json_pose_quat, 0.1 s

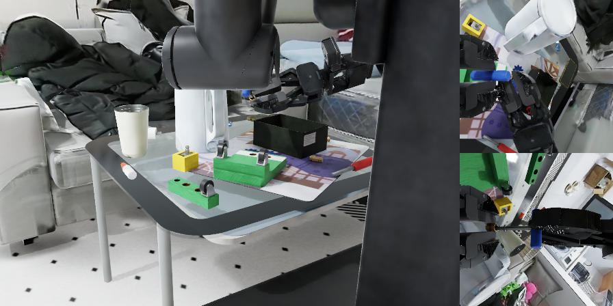R 299 -14 170, 46 85 -27, 71 -16 69, 14. L 261 33 221, 46 -48 -75, -72 -69 0, 17. Camera -527 573 387, 80 -50 -33, -53 -85 0
{"right": {"position": [0.299, -0.014, 0.170], "rotation": [0.083, -0.471, -0.644, -0.597], "gripper": 0.014}, "left": {"position": [0.261, 0.033, 0.221], "rotation": [0.138, 0.859, -0.367, 0.328], "gripper": 0.017}}

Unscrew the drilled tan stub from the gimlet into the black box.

{"right": {"gripper": 0.000}, "left": {"position": [0.259, 0.036, 0.225], "rotation": [0.136, 0.859, -0.368, 0.329], "gripper": 0.000}}
